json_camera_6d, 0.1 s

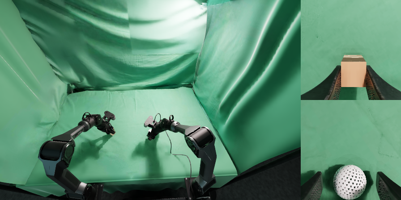R 5 222 951, -41 39 82, 52 -64 57, 67. L -272 203 927, 18 41 89, 85 39 -35, 29. Camera 896, -1 -65 -76
{"right": {"position": [0.005, 0.222, 0.951], "rotation": [-0.748, -0.660, -0.063, 0.519, -0.642, 0.565], "gripper": 0.067}, "left": {"position": [-0.272, 0.203, 0.927], "rotation": [0.496, -0.823, 0.278, 0.849, 0.393, -0.353], "gripper": 0.029}}

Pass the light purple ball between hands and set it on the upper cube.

{"right": {"position": [0.004, 0.220, 0.952], "rotation": [-0.750, -0.658, -0.066, 0.517, -0.645, 0.563], "gripper": 0.066}, "left": {"position": [-0.272, 0.203, 0.927], "rotation": [0.495, -0.824, 0.275, 0.849, 0.391, -0.356], "gripper": 0.025}}
